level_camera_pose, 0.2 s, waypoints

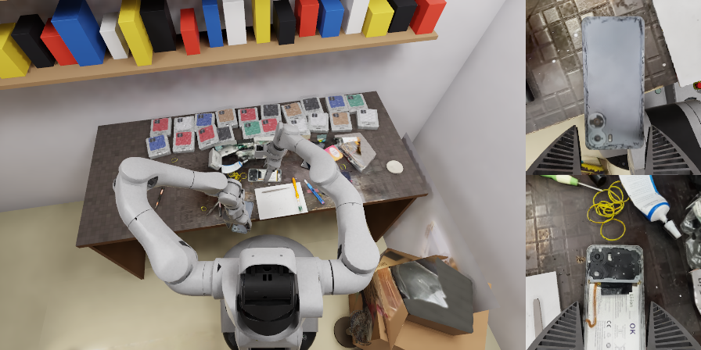R -13 1253 790, -26 97 1, 3 0 100, 80. L -132 1259 508, 1 100 0, 98 -1 -19, 84. Camera 1274, -2 85 53, 100 2 0
R497813448474597501503500600080 L467815377501600500598499481084

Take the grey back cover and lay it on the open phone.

R497813448474597500502500600080 L467817377500600500598500481086
